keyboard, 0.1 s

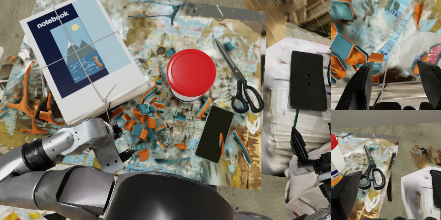R 334 531 92, -11 27 96, 99 5 10, 81. L -153 646 90, -4 100 7, -92 -1 -39, 50. Camera 704, 0 97 25, 100 0 0

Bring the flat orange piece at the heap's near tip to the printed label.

L> d11 s4 k3 e1 l1
